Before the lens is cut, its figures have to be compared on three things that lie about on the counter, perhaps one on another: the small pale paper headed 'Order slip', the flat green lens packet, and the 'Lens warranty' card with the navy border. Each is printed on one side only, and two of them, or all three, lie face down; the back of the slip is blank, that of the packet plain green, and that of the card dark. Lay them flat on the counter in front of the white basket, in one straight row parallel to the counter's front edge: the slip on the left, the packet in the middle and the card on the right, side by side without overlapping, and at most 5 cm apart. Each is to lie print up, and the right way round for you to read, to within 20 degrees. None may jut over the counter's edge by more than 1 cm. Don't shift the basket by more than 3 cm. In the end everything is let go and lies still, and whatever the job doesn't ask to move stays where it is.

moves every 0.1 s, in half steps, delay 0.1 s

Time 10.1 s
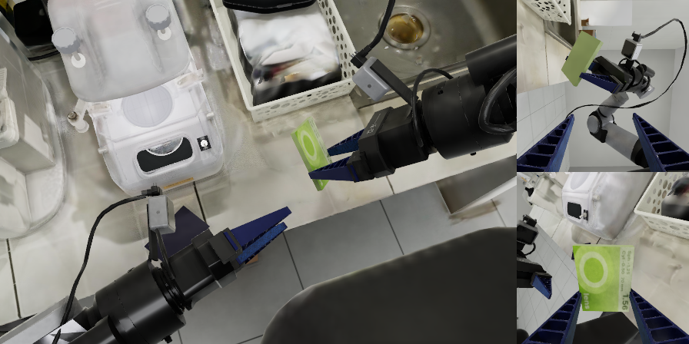C571 R519653301428569499542545578061e607635267 L507637279582500557500400501078e401615200

R514532509544448447500e496410595
R516534509538444445500
R516530509532442445500
R514528509527440446500e434430578
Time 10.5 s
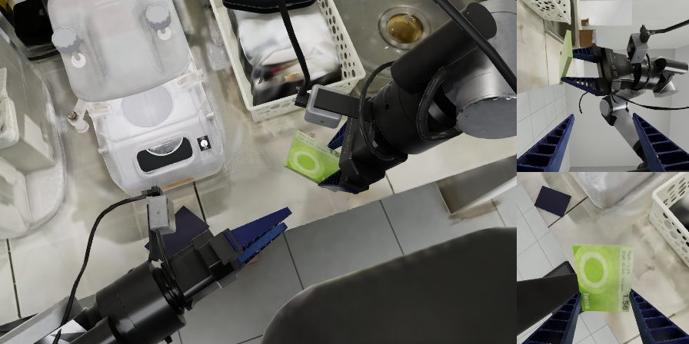C571 R523661303465594499511505599061e599619287 L507637279582500557500400500078e401615200

R510526507519436445500e422430570
R515526511515436444500
R515548513508454461500
R519572514503474476500
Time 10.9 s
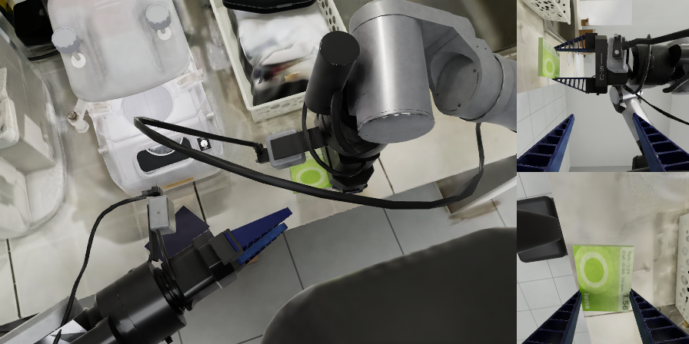C571 R526667305495600500474499597061e588611296 L507637279582500557500400500078e401615199

R515568507500490487500e503490503
R504550499e509480505
R505524506
R503512503
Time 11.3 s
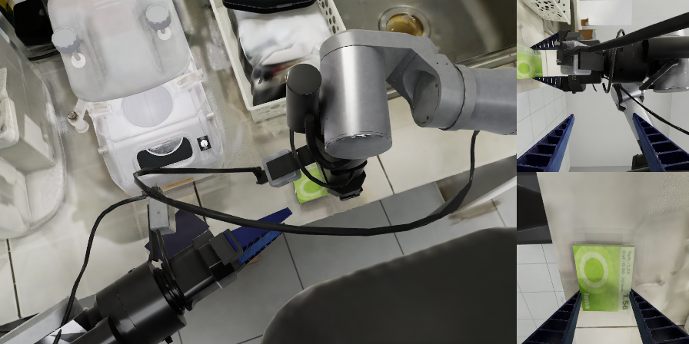C571 R528678305501600499470501595061e587609297 L507637279582500557500400500078e401615199

R499506502e506474506
R499506502e506466508
R503500505
hold
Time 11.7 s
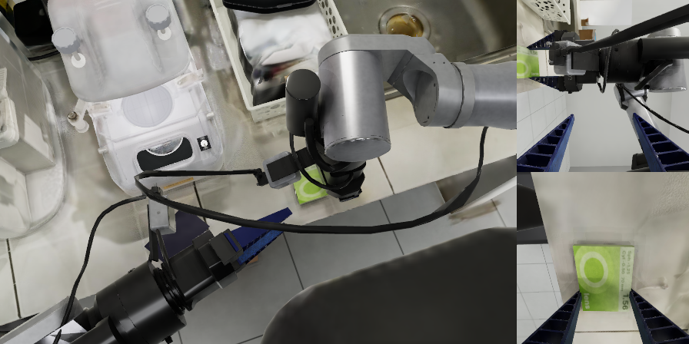C571 R528679306501600500470501595061e587606297 L507637279582500557500400500078e401615199

hold
hold
R497498501501500503515
R498500499501500503515
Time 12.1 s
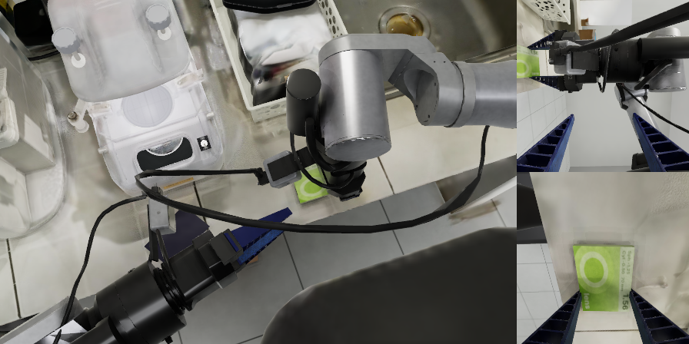C571 R528679306500600500470500595070e587606298 L507637279582500557500400500078e401615199

R500500500500500500510
hold
hold
hold
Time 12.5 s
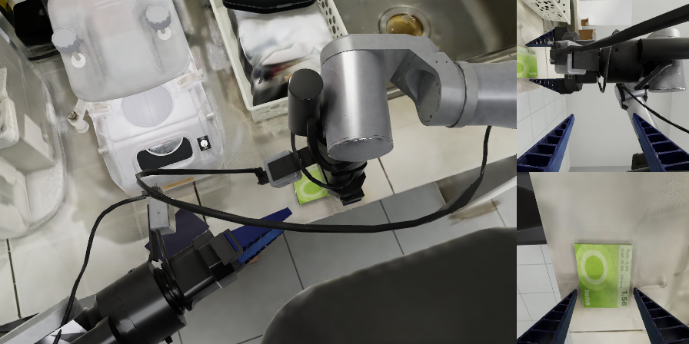C571 R528679306500600500470500595075e588606298 L507637279582500557500400500078e401615199

R502478501
R505456504
R535454521502522501495
R565462535502544501495e557448491
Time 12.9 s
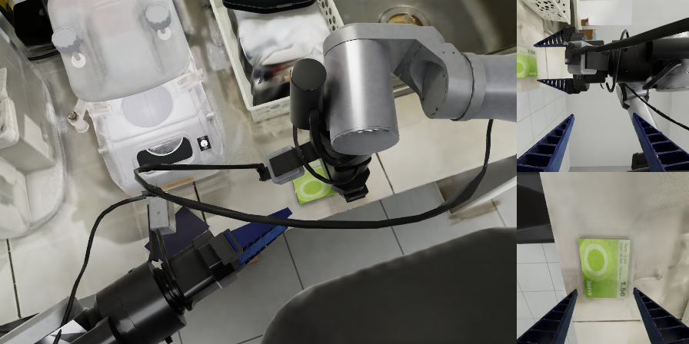C571 R532672308500600500481500598072e592601297 L507637279582500557500400500078e401615199

R584480541500578500500e566452483
R583494542502602501500
R598504547500610500500
R611504553498610499500
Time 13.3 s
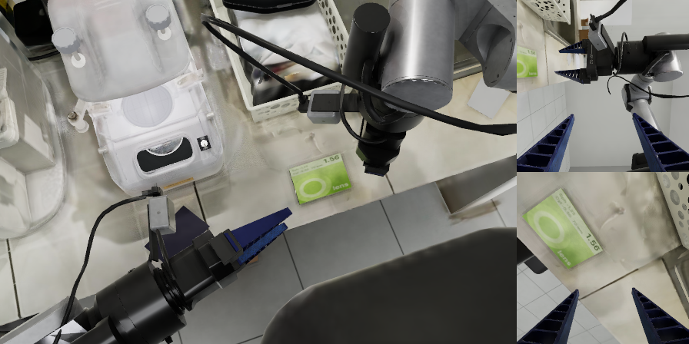C571 R551670317500600500551500586071e605595292 L507637279582500557500400500078e401615199

R618504559498612499500
R618506557500612500500
R618506557501612498500
R620506558501612498500
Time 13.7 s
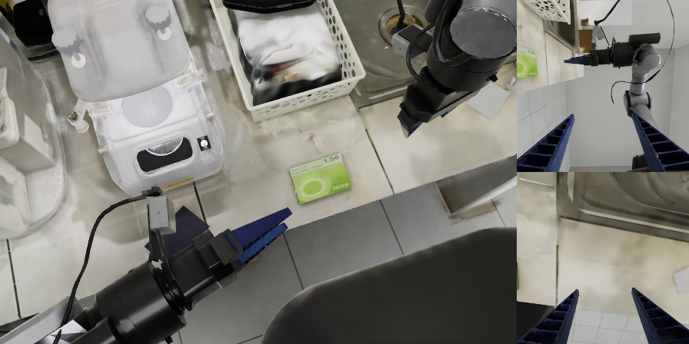C571 R572671328500600500595500531071e614592287 L507637279582500557500400500078e401615199

R618506557500612500500
R621506556500612500500
R599504545500592500500
R579504537500572500500
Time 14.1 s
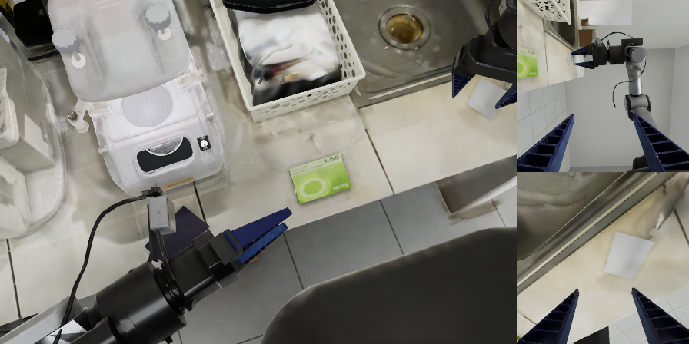C571 R595672339500600499590500456071e617591284 L507637279582500557500400500078e401615199

R538502520500538500500
R511502505500510500500
Re503510499
hold
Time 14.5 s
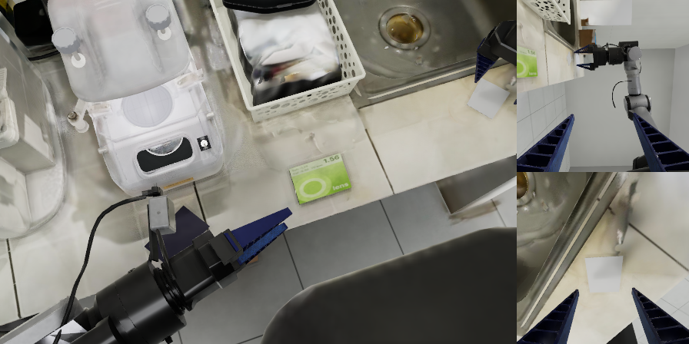C571 R600672341500600500582500442071e617591284 L507637279582500557500400500078e401615199

hold
hold
hold
R502512501
R501524503
